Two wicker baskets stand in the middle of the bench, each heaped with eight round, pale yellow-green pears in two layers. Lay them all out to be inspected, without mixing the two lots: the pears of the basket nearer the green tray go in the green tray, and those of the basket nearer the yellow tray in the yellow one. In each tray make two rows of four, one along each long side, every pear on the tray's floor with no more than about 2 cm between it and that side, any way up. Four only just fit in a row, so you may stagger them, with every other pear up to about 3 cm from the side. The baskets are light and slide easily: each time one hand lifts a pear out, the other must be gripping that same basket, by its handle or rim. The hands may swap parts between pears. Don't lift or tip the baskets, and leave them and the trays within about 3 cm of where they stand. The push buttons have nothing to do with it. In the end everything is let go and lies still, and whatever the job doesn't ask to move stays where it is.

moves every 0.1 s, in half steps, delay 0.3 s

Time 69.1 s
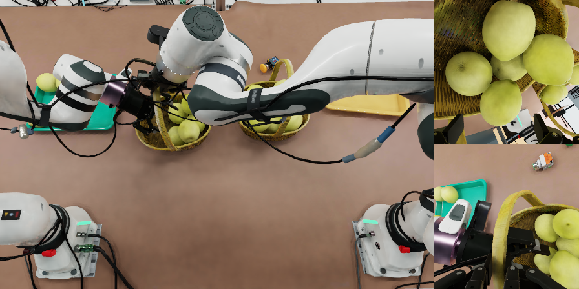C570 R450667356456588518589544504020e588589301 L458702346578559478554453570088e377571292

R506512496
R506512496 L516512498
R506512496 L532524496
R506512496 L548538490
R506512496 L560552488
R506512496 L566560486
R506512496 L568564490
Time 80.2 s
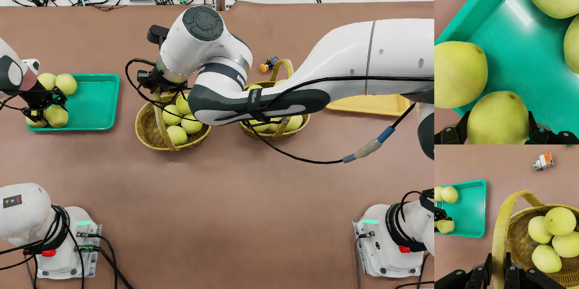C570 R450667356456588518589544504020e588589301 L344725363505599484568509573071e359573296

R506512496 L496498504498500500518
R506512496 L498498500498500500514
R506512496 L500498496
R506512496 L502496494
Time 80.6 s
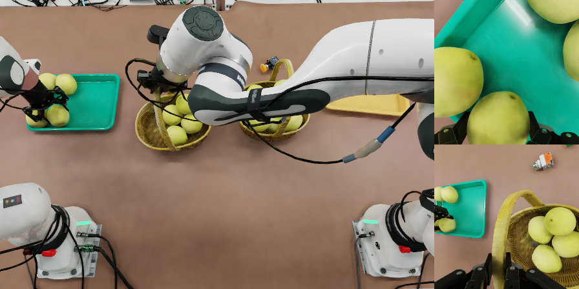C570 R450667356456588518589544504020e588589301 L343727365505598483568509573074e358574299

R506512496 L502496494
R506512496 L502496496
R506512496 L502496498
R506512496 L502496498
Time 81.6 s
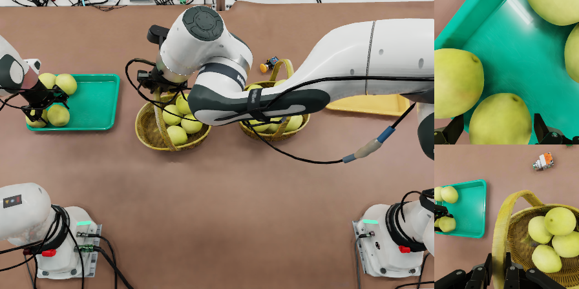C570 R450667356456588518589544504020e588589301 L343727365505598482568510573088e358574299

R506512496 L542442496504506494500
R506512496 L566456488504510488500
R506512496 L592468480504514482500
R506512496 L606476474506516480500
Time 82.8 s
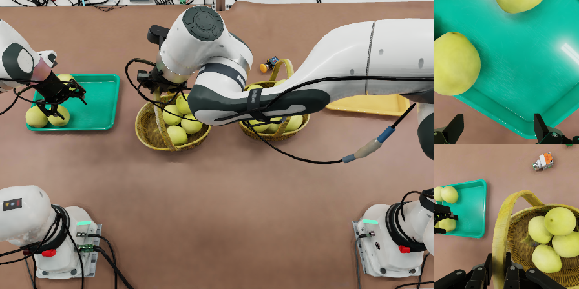C570 R450667356456588519589544504020e588589301 L365716364516597482578499563088e365570290

R506512496 L574478472508512484500
R506512496 L574476470508512484500
R506512496 L578474470510514484500
R506512496 L590472468512516482500
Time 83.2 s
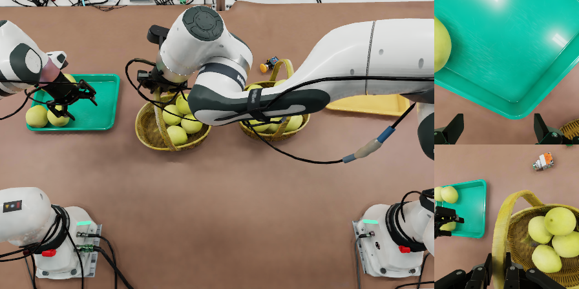C570 R450667356456588519589544504020e588589301 L378713361522596482582492557088e368569286

R506512496 L570476472510512486500
R506512496 L572476470510512486500
R506512496 L576476470510512484500
R506512496 L588476470512514480500
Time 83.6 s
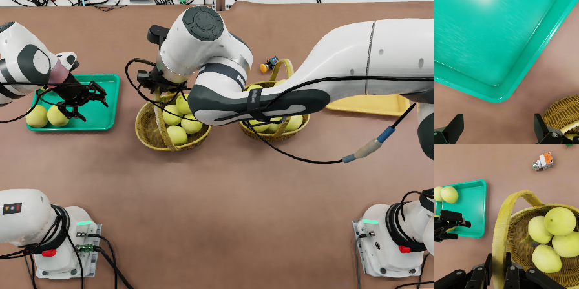C570 R450667356456588519589544504020e588589301 L390711359528594482584485552088e370568283

R506512496 L568480474510512484500
R506512496 L568482472512512486500
R506512496 L572484472512512484500
R506512496 L586484470514514482500
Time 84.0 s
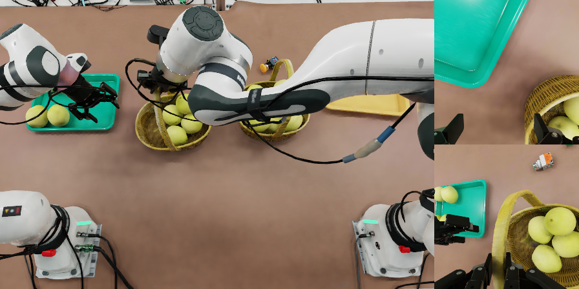C570 R450667356456588519589544504020e588589301 L400709357533593483586479547088e372567281

R506512496 L564488474512512486500
R506512496 L566492476514512486500
R506512496 L568494478516512484500
R506512496 L580498476518512482500
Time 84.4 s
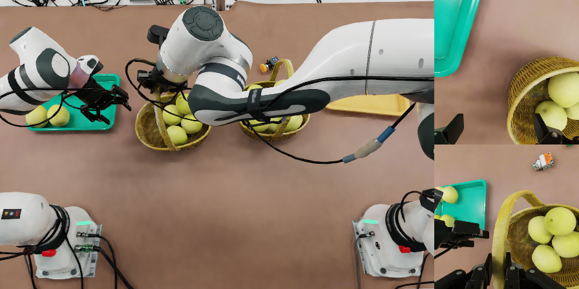C570 R450667356456588519589544504020e588589301 L413707354539590482587470540088e374567279

R506512496 L560500480516508488500
R506512496 L562504480516510488500
R506512496 L564508482516510486500
R506512496 L570510482516510484500
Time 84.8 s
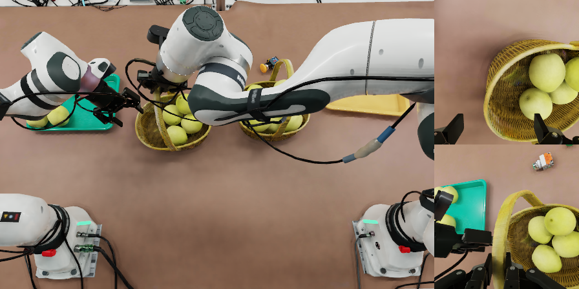C570 R450667356456588519589544504020e588589301 L425706351545588483586462533088e375567278

R506512496 L554514486514508488500
R506512496 L546518488512508490500
R506512496 L540522492510506492500
R506512496 L536524496510504492500
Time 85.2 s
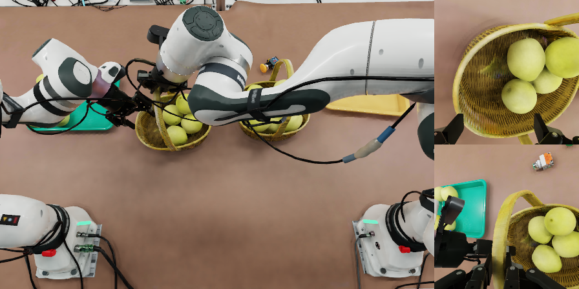C570 R450667356456588519589544504020e588589301 L435705348550585485585454526088e377567278

R506512496 L534522498510504492500
R506512496 L528520502508502494500
R506512496 L522522504508502496500
R506512496 L520522508508500496500
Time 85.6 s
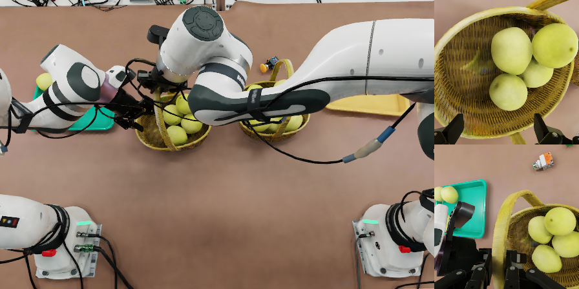C570 R450667356456588519589544504020e588589301 L442706346553583485584450521088e378567278

R506512496 L520524508506500496500
R506512496 L520524508506500496500
R506512496 L520526508506498496500
R506512496 L518524510506498496500
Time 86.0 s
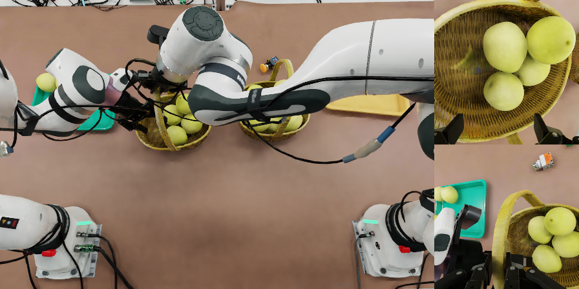C570 R450667356456588519589544504020e588589301 L445707345555582485583448519088e379568280

R506512496 L512520508506498498500
R506512496 L508516510
R506512496 L506514510506498500500
R506512496 L504512510506498498500
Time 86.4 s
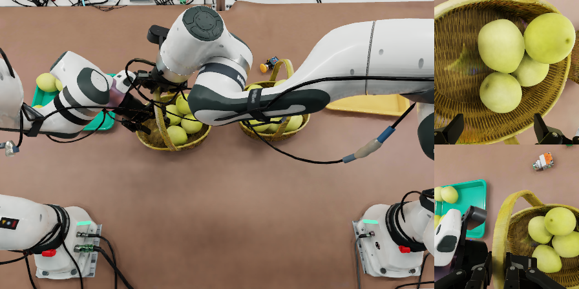C570 R450667356456588519589544504020e588589301 L447709344556582485583447518088e379568282

R506512496 L504514510
R506512496 L502512506
R506512496 L500510504
R506512496 L500506502
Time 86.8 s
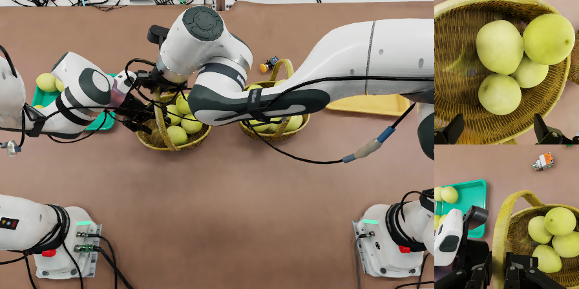C570 R450667356456588519589544504020e588589301 L448709345556582486583447518088e380568283

R506512496
R506512496
R506512496
R506512496
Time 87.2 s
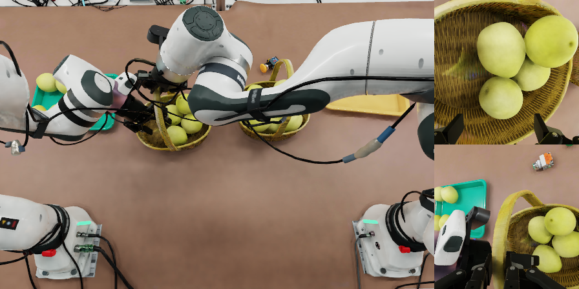C570 R450667356456588519589544504020e588589301 L448711345556582487582446518088e380569284

R506512496
R506512496
R506512496 L510514500
R506512496 L522528498
R506512496 L534548496
R506512496 L542562494
R506512496 L546568494
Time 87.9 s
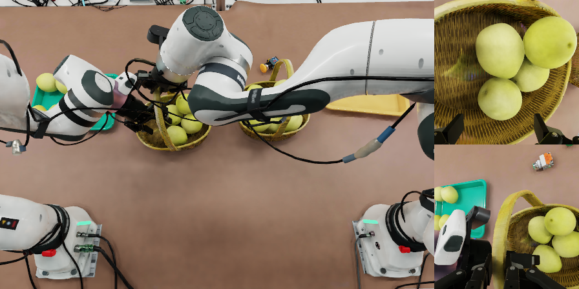C570 R450667356456588519589544504020e588589301 L448711346556582488582446518088e381569285

R506512496 L546568494
R506512496 L540560496
R506512496 L534550498
R506512496 L522532500
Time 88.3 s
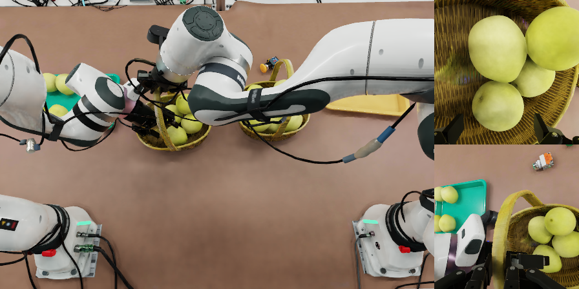C570 R450667356456588519589544504020e588589301 L453717345556582489582446518088e383571291

R506512496 L514518502
R506512496 L506506502
R506512496 L504500502
R506512496
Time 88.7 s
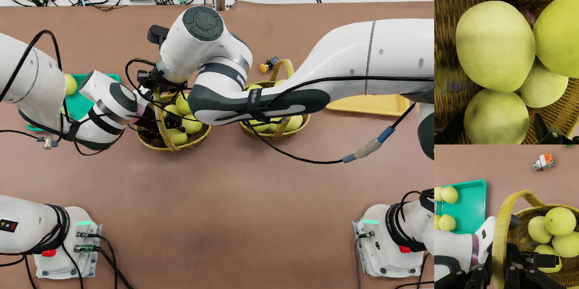C570 R450667356456588519589544504020e588589301 L458725343556582487582446518088e386576300

R506512496
R506512496
R506512496
R506512496 L500500500500500502460
R506512496 L498500502500500502460
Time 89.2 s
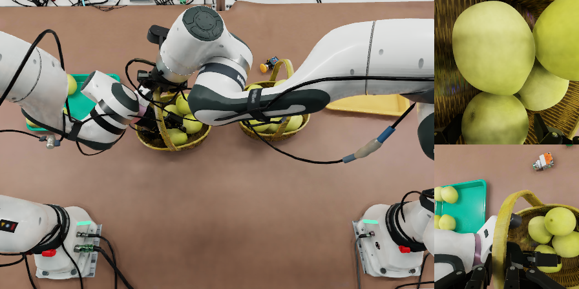C570 R450667356456588519589544504020e588589301 L458726344556582487582446518088e386576301

R506512496 L498500502500500500460
R506512496 L498500500498500500460
R506512496 L498500500498500500460
R506512496 L498500500498500500460
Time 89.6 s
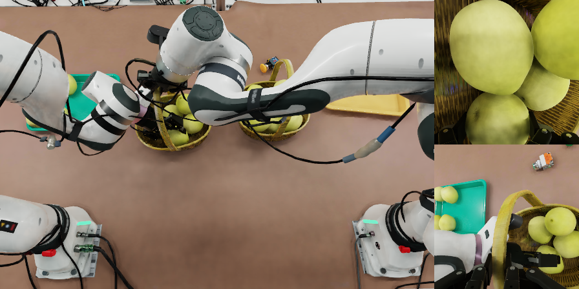C570 R450667356456588519589544504020e588589301 L459726344556582488582446517074e386576301

R506512496 L498500500498500500460
R506512496
R506512496
R506512496
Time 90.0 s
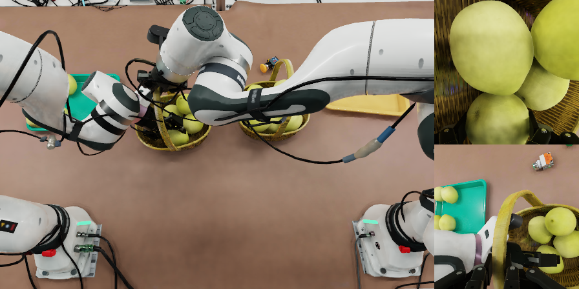C570 R450667356456588519589544504020e588589301 L459726344556582488582446517073e386576301

R506512496
R506512496 L484482506
R506512496 L470466514
R506512496 L450442524500498502490
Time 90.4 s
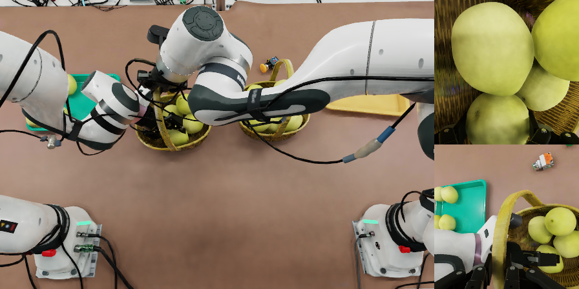C570 R450667356456588519589544504020e588589301 L458726344556582488582446518073e386576301

R506512496 L432422530
R506512496 L406400526500492506490
R506512496 L384388514498488512490
R506512496 L364382502494482520490
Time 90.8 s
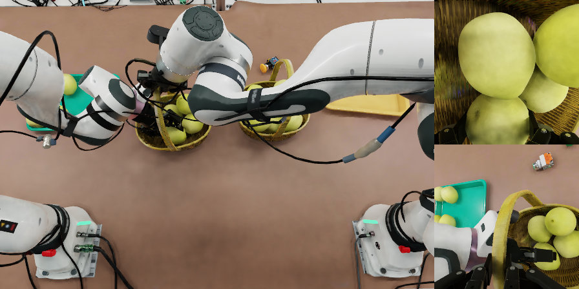C570 R450667356456588519589544504020e588589301 L456724347556582486583447518073e385575299

R506512496 L354382494494480524490
R506512496 L350386490494478526490
R506512496 L350392490496476526490
R506512496 L364410490496478524490
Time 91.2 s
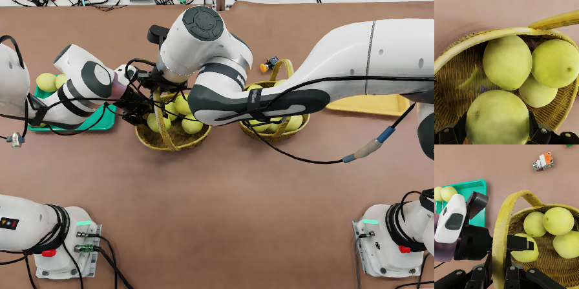C570 R450667356456588519589544504020e588589301 L441711353551585486585453524073e379570287

R506512496 L380426492498480522490
R506512496 L396438492498482520490
R506512496 L422456492498486514490
R506512496 L424462494498486514490
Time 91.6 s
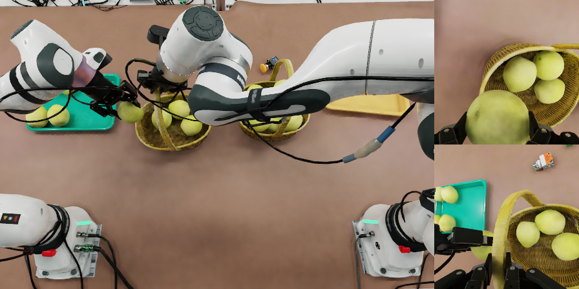C570 R450667356456588519589544504020e588589301 L421696354541590487587465535073e375566269

R506512496 L418462498498486516490
R506512496 L408460502498484518490
R506512496 L424460504500486514490
R506512496 L420466508500484516490
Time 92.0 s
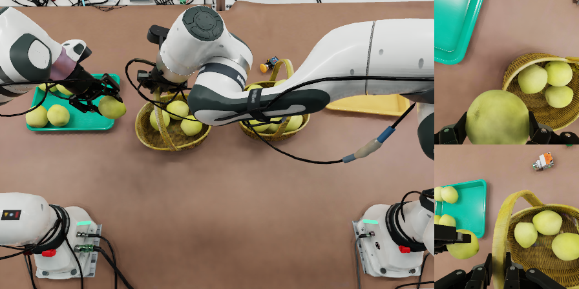C570 R450667356456588519589544504020e588589301 L410690354536593488587472541073e374566261

R506512496 L416476512500484518490
R506512496 L408482514500482520490
R506512496 L406498518500484518490
R506512496 L408514520500484516490
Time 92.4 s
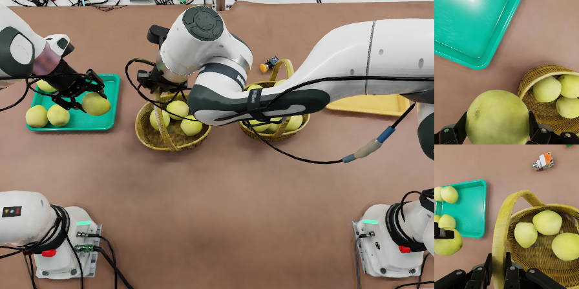C570 R450667356456588519589544504020e588589301 L397686355528595489585481548073e374566258

R506512496 L410528522500486514490
R506512496 L432530522500488510490
R506512496 L440548524500492508490
R506512496 L442564526500494508490
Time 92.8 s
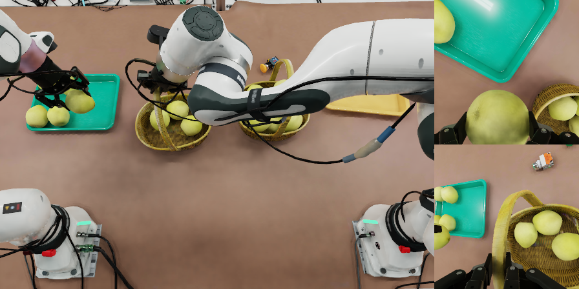C570 R450667356456588519589544504020e588589301 L383686357520597490582489556073e375566258

R506512496 L438576528500494508490
R506512496 L450566522498494506490
R506512496 L452570522
R506512496 L454572522
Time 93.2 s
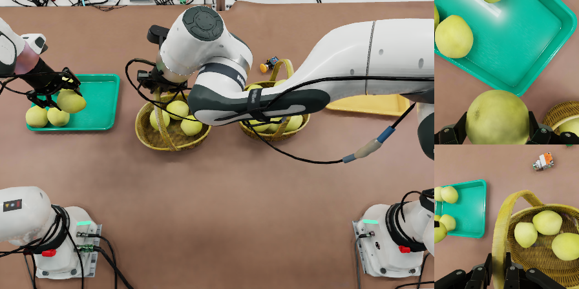C570 R450667356456588519589544504020e588589301 L374692360516598491580492559073e374566263

R506512496 L462556522
R506512496 L470560520
R506512496 L480558518
R506512496 L484554518
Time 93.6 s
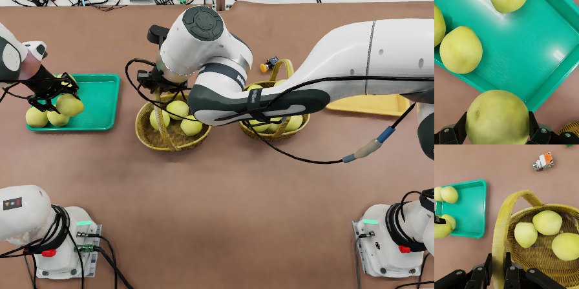C570 R450667356456588519589544504020e588589301 L368700362514599491579494561073e371566271

R506512496 L486548514
R506512496 L488542512502506498490
R506512496 L488534512502506498490
R506512496 L490528512502506500490
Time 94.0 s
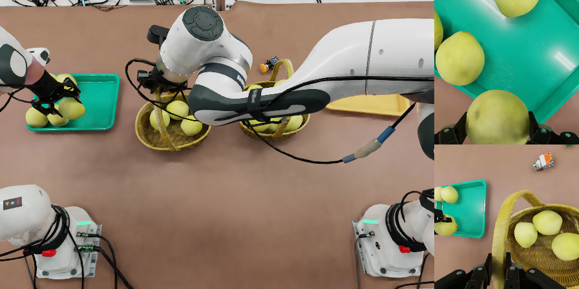C570 R450667356456588519589544504020e588589301 L365709363514599490578495563073e368567280

R506512496 L490526512504506500490
R506512496 L492524512504506500490
R506512496 L492524510
R506512496 L492524508
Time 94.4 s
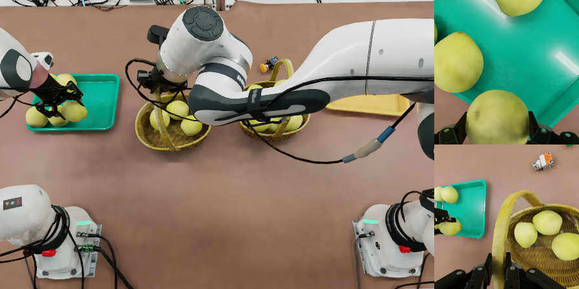C570 R450667356456588519589544504020e588589301 L365714363514599490578495563073e367568284

R506512496 L494520508502506498490
R506512496 L494514506502506498490
R506512496 L494510508502506498490
R506512496 L492506510504506498490
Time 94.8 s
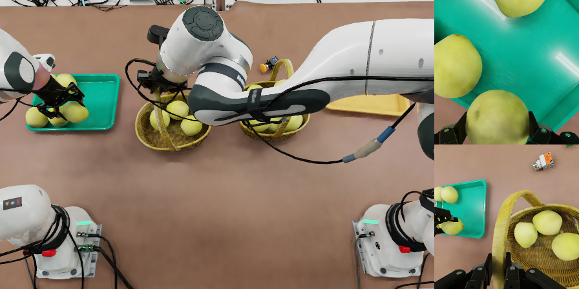C570 R450667356456588519589544504020e588589301 L365717363514599490578495563073e366569286

R506512496 L492504510504504498490
R506512496 L492504510
R506512496 L494504508
R506512496 L500504506
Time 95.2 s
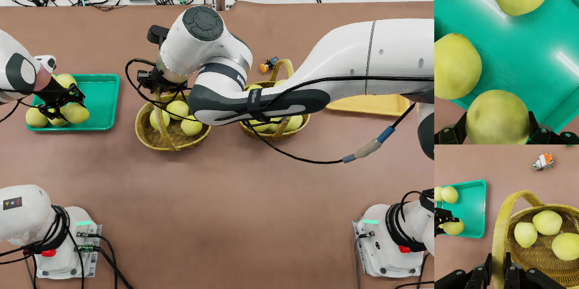C570 R450667356456588519589544504020e588589301 L365718363514599490578495562073e366569287

R506512496 L504504504
R506512496 L508502502
R506512496 L508500502
R506512496 L506498500
